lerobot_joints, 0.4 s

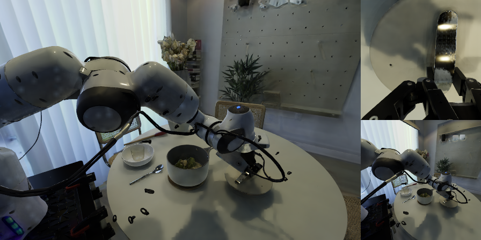R joints -33 68 20 -68 -24 152 -5, 786 -246 78, 33 -3 -94, 7 100 -1, 26. Camera 190 -574 603, 53 75 -40, 81 -58 -1
{"j1.pos": -32.7, "j2.pos": 68.2, "j3.pos": 20.3, "j4.pos": -68.2, "j5.pos": -24.4, "j6.pos": 152.0, "j7.pos": -5.0, "grip.pos": 32}

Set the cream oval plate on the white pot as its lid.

{"j1.pos": -34.1, "j2.pos": 65.5, "j3.pos": 21.4, "j4.pos": -71.8, "j5.pos": -24.3, "j6.pos": 150.9, "j7.pos": -5.4, "grip.pos": 0}
